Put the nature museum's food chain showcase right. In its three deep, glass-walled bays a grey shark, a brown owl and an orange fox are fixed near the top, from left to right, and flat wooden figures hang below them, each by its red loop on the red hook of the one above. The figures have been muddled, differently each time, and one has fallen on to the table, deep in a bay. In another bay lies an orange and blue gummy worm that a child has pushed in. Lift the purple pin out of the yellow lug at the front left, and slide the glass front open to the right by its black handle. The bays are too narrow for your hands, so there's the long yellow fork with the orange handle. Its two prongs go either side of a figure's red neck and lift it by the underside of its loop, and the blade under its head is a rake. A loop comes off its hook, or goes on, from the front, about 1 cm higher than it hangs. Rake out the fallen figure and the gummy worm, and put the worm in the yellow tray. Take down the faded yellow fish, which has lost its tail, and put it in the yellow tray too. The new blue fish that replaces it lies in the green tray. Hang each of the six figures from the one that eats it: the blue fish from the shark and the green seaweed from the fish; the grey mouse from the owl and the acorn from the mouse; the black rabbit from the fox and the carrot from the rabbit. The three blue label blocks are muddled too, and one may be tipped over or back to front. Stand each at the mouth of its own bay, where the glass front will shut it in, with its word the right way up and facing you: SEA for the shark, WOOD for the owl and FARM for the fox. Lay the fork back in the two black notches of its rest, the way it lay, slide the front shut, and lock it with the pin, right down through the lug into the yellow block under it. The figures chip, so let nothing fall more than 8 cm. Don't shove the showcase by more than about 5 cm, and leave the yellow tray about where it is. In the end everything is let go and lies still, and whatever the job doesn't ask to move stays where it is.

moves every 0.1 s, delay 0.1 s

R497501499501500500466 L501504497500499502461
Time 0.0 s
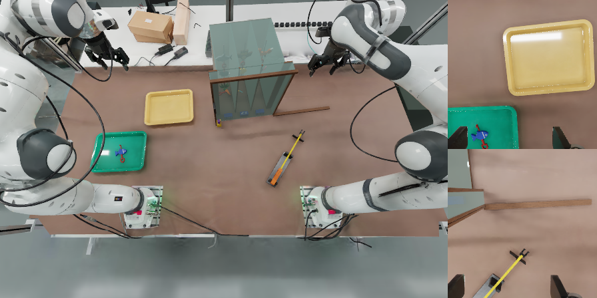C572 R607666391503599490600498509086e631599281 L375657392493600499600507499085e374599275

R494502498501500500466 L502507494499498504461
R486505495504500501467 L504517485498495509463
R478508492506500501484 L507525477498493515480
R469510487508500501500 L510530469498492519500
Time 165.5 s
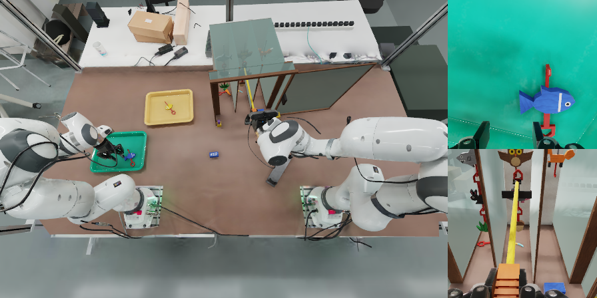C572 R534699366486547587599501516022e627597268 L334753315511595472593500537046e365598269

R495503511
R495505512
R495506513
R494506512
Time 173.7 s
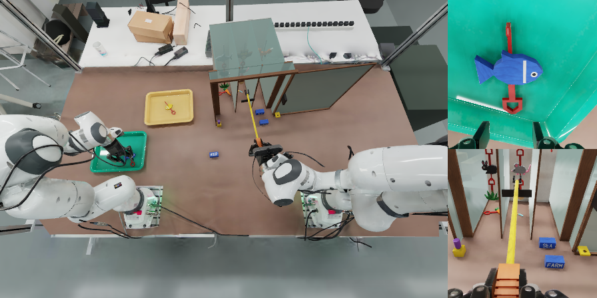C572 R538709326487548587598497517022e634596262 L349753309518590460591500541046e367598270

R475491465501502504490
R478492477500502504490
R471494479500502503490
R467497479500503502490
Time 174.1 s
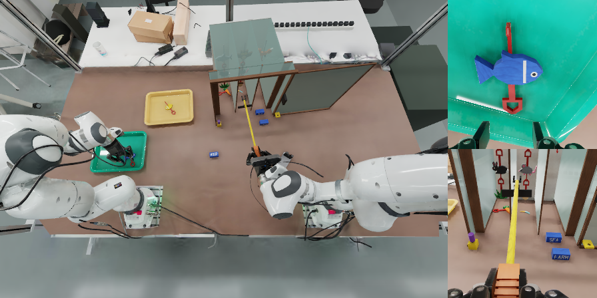C572 R533706315484548586598499519022e632596260 L349753309518590460591500541046e367598270

R460498475501503502490
R465500478501503501490
R462501478
R460501478
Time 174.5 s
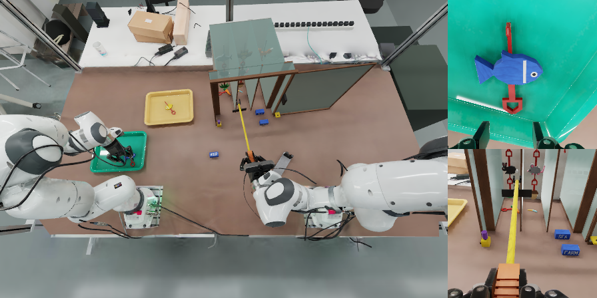C572 R524705308484548586598499518022e626596258 L349753309518590460591500541046e367598270

R460500479
R465500497
R472500517
R480501536
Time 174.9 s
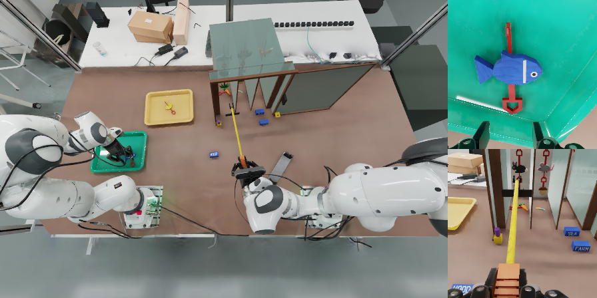C572 R516705304484548586598500518022e619597257 L349753309518590460591500541046e367598270

R484500549
R486499542
R485498541
R484498537
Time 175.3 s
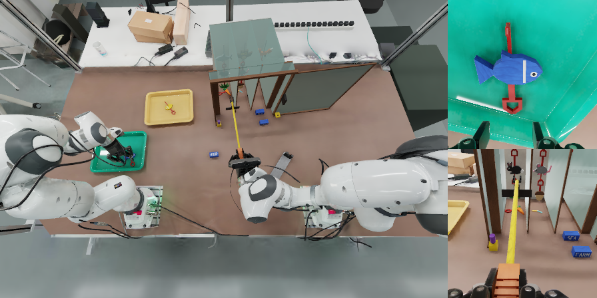C572 R514706315488549587599499514022e615598259 L349753309518590460591500541046e367598270

R483498534502497501490
R484498526502497501490
R485499524
R485499522
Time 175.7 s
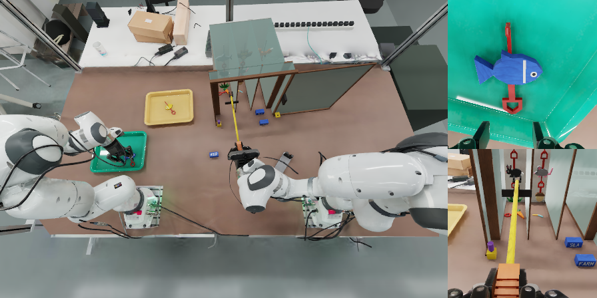C572 R513706323488548587599499514022e614599261 L349753309518590460591500541046e367598270

R485498521
R486498521
R486498519
R487498518
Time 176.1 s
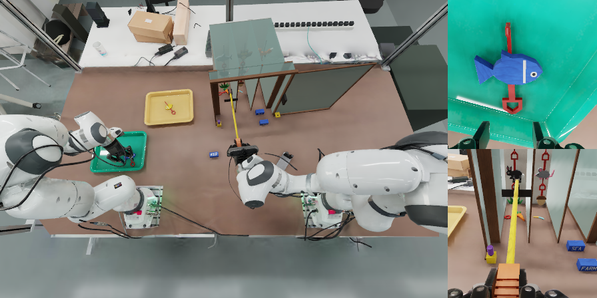C572 R512706327488548587599499514022e613599262 L349753309518590460591500541046e367598270

R487499518
R487499518
R487499516
R487498513
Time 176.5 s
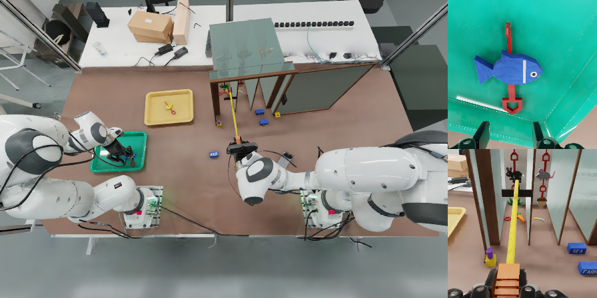C572 R512706330488548587599499514022e612599262 L349753309518590460591500541046e367598270

R488498510
R488498509
R489498508
R489498508
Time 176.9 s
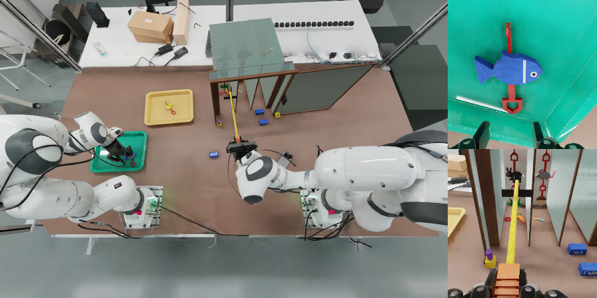C572 R511706331488548587599499514022e612599262 L349753309518590460591500541046e367598270

R491499507
R493500505
R496501502
hold
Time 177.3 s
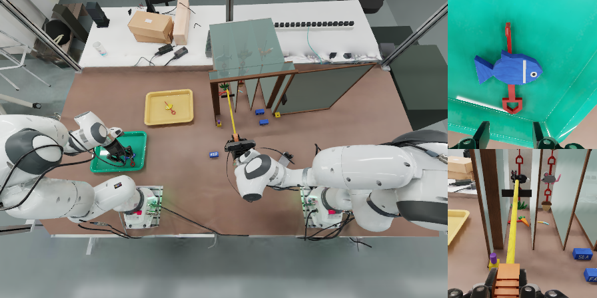C572 R509705333486547587599499516022e611600263 L349753309518590460591500541046e367598270

hold
hold
hold
hold
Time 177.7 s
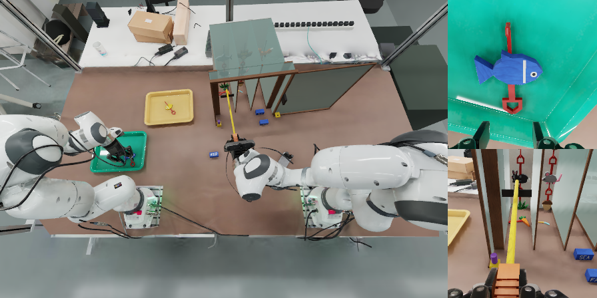C572 R509706333486547587599499516022e610600263 L349753309518590460591500541046e367598270

hold
hold
hold
hold
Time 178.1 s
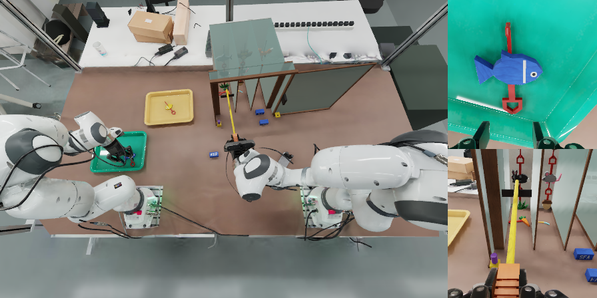C572 R509706333486547587599500516022e610600263 L349753309518590460591500541046e367598270

hold
hold
hold
hold
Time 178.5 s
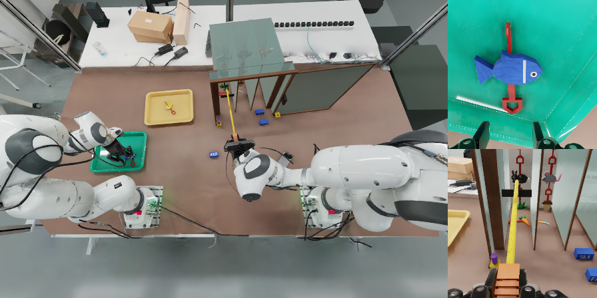C572 R509706333486547587599500516022e610600263 L349753309518590460591500541046e367598270

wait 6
R502499500
R502499500
R501499502
R501499504
R501499507
R501499510
R501499511
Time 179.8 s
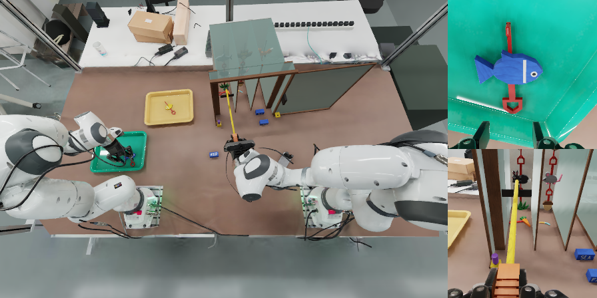C572 R508705333485547587599500517022e610600263 L349753309518590460591500541046e367598270

R500500513
R499500513
R498500513
R497500513
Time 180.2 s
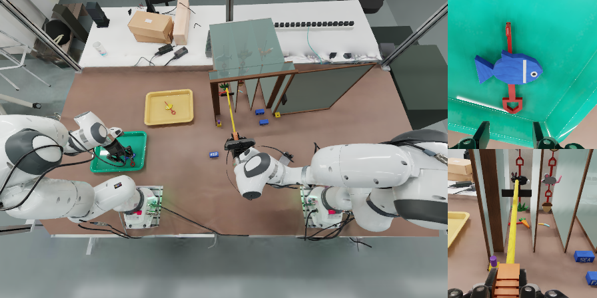C572 R509705335486547587599500516022e610600263 L349753309518590460591500541046e367598270

R496500514
R496500514
R495500515
R494500516
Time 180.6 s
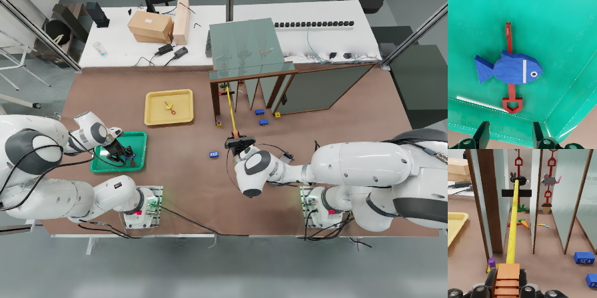C572 R509705337485547587599500516022e610600264 L349753309518590460591500541046e367598270

R493500515
R493501515
R493502516
R493502515
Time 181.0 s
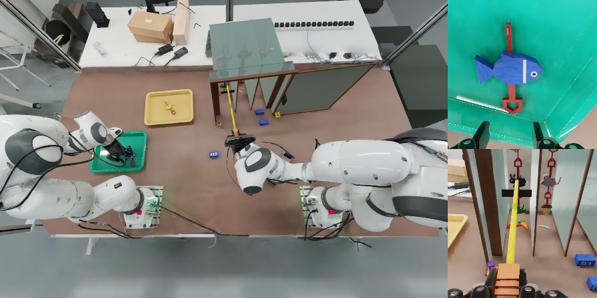C572 R509705339485547587599501516022e610600264 L349753309518590460591500541046e367598270

R492503516
R492503517
R491503516
R491504517
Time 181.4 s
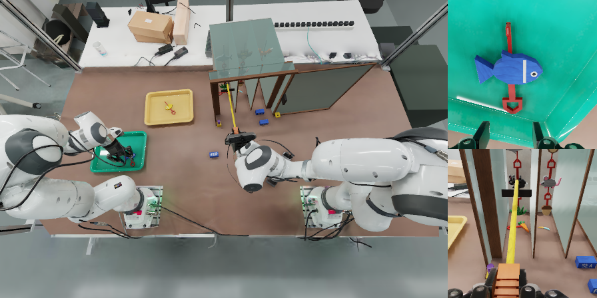C572 R509704342485547587599501516022e610600265 L349753309518590460591500541046e367598270

R491505518
R491505517
R491506518
R490506518499500498490
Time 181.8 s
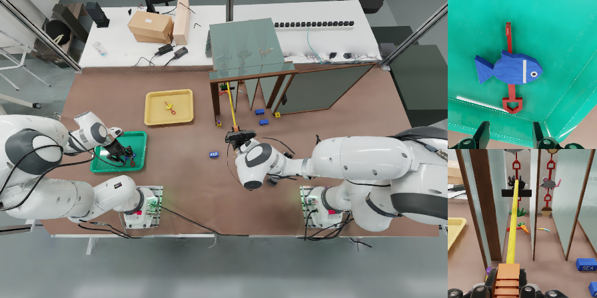C572 R509704344485547587599502516022e610600265 L349753309518590460591500541046e367598270

R490506517
R490506518
R490505519500500497490
R490505518500500497490
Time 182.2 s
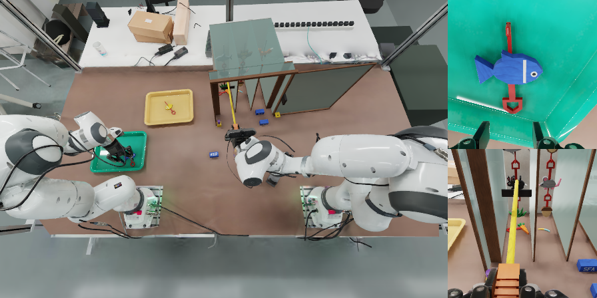C572 R509704346485547587599503515022e610600266 L349753309518590460591500541046e367598270

R490505518500500497490
R490506519500499497490
R491506518500499496490
R491506519500499496490
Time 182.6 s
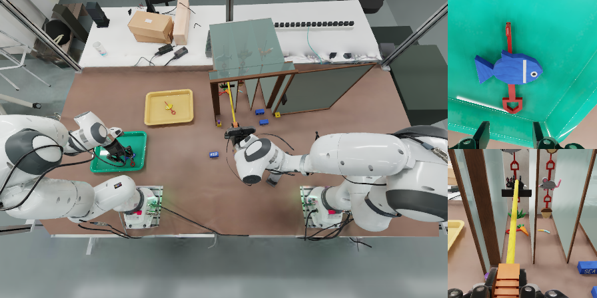C572 R509704348485547587599503515022e609601266 L349753309518590460591500541046e367598270

R491505519500499497490
R490505518500499497490
R490505519499500497490
R490505519499500497490
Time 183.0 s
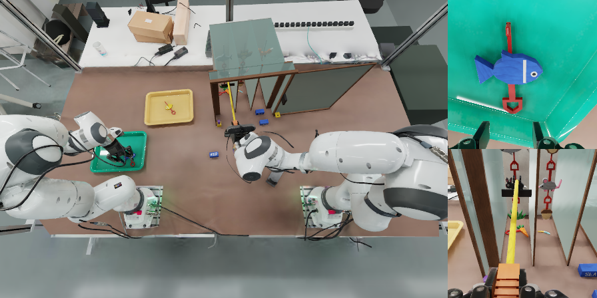C572 R509704351485548587599503515022e608601267 L349753309518590460591500541046e367598270

R491505518500500497490
R491506519500500497490
R491506519499499497490
R491506518499499497490
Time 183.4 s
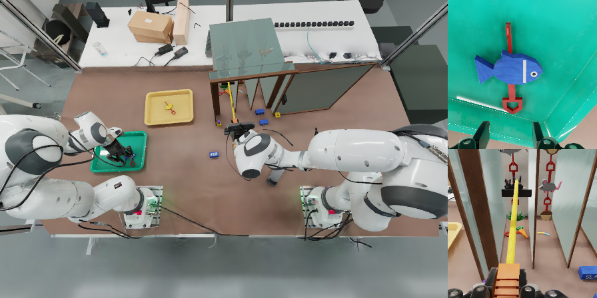C572 R509704353486548587599503515022e608601268 L349753309518590460591500541046e367598270

R491505519500499497490
R491505520500499497490
R491505518500499497490
R491505516500499496490
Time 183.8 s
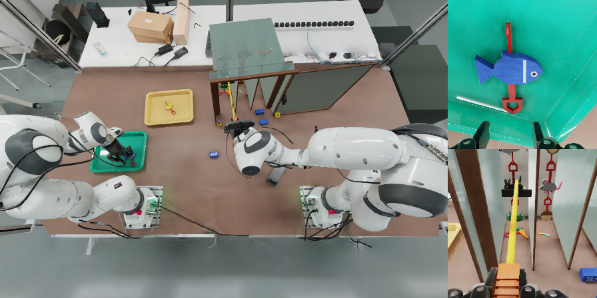C572 R509704356486549586599503515022e607602268 L349753309518590460591500541046e367598270

R491505514500499496490
R491505512500499497490
R491506511
R492506511
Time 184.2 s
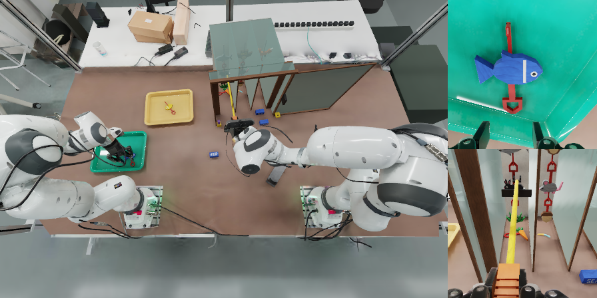C572 R508704357486549586599502515022e607602269 L349753309518590460591500541046e367598270

R493505510
R494504507
R496502503
hold
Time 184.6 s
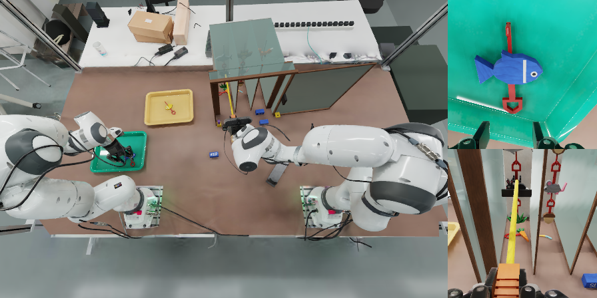C572 R506705360486549586599500516022e604603270 L349753309518590460591500541046e367598270

R501499498
R503499497
R503499497
R503499497
R503499497
R503499497
R503499497
R503499497
R503499497
R503499499
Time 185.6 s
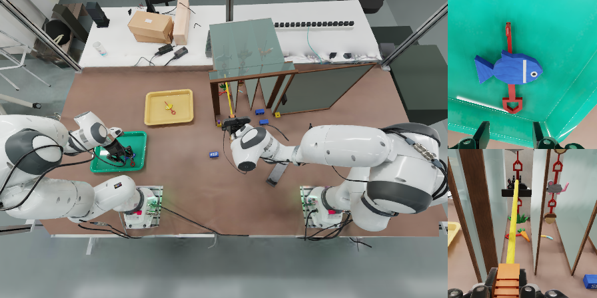C572 R506706360486549586599500516022e603604270 L349753309518590460591500541046e367598270

R502498501
R502498503
R501499506
R501499508
R500499511
R500499510
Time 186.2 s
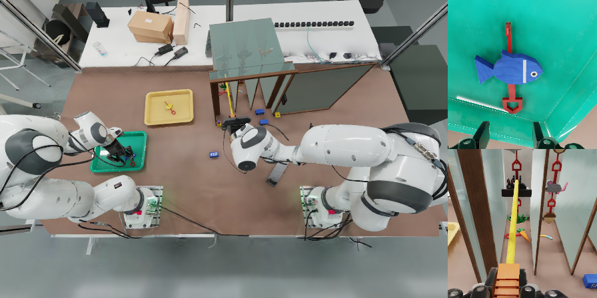C572 R506706361486549586599500515022e603604270 L349753309518590460591500541046e367598270

R498498512
R497498513
R496499511
R496500509
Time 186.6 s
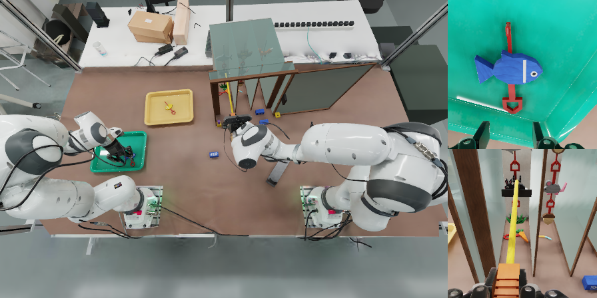C572 R507705362487549586599500515022e603604270 L349753309518590460591500541046e367598270

R496501507
R496501507
R496501507
R496501506
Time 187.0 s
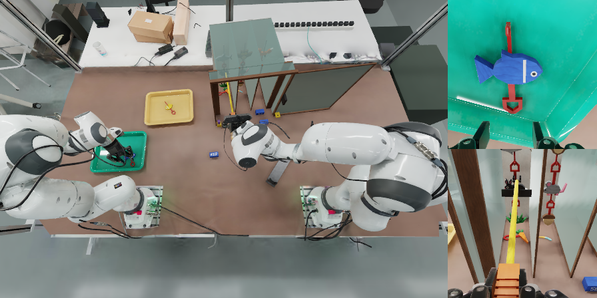C572 R506705363486550586599501515022e603604271 L349753309518590460591500541046e367598270

R496502505
R496503504
R497503502
R498503501
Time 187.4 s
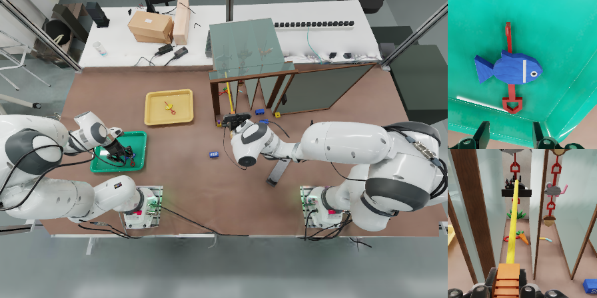C572 R506705364486549586599500515022e603604271 L349753309518590460591500541046e367598270

R499501501
hold
hold
hold
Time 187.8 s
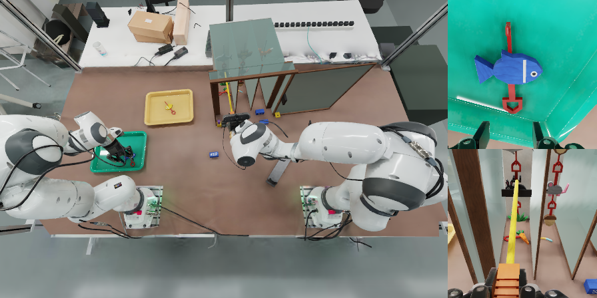C572 R505706365487549586599500515022e602604271 L349753309518590460591500541046e367598270

hold
hold
hold
hold
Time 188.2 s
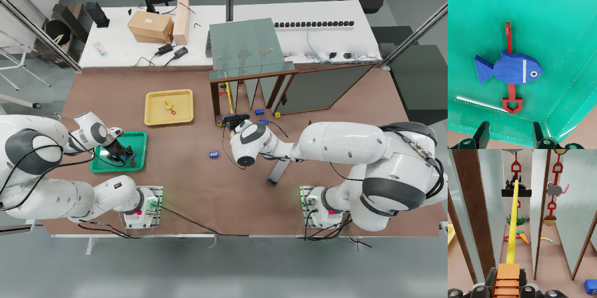C572 R505705365487549586599500515022e602604271 L349753309518590460591500541046e367598270

hold
hold
hold
hold
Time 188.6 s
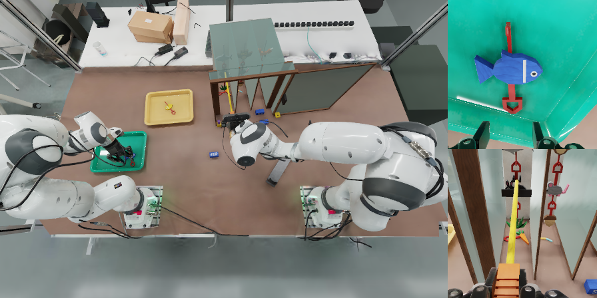C572 R505705365487549586599500515022e602604271 L349753309518590460591500541046e367598270

hold
hold
hold
hold
